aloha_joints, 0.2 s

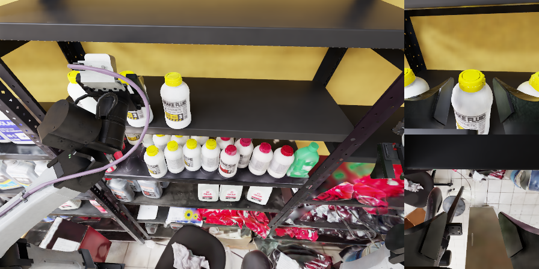R joints -36 98 124 -93 -16 -33, 275 -563 195, 46 1 -89, 1 -100 -1, 87. L joints -46 82 98 14 -46 24, 354 219 460, 93 7 35, 8 -100 -2, 67. Camera -49 9 703, 68 3 -74, 5 -100 0
[-0.808, 1.433, 1.711, 0.249, -0.811, 0.416, 0.77, -0.628, 1.716, 2.157, -1.624, -0.286, -0.580, 1.00]

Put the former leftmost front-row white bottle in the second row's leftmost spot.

[-0.777, 1.461, 1.726, 0.251, -0.795, 0.402, 0.76, -0.628, 1.716, 2.157, -1.624, -0.286, -0.580, 1.00]
